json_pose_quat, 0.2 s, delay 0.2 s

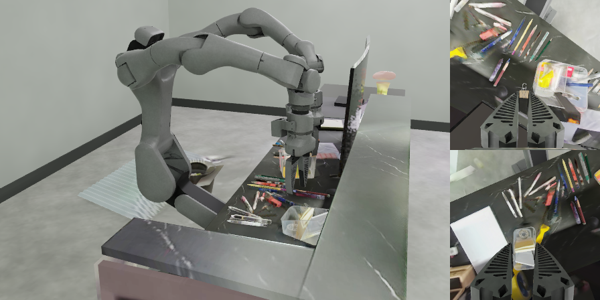R 335 -256 161, 0 0 -100, 41 91 1, 60. L 324 146 136, 9 4 -100, -50 86 -1, 23. Base. Camera 572 -1674 797, -30 89 -34, 95 32 0
{"right": {"position": [0.335, -0.256, 0.161], "rotation": [0.002, 0.208, 0.978, 0.002], "gripper": 0.060}, "left": {"position": [0.324, 0.146, 0.136], "rotation": [0.047, -0.261, 0.964, 0.008], "gripper": 0.023}, "base": [0.000, 0.000, 0.000]}

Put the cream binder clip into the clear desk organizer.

{"right": {"gripper": 0.062}, "left": {"position": [0.312, 0.186, 0.142], "rotation": [0.024, -0.213, 0.977, 0.002], "gripper": 0.018}}
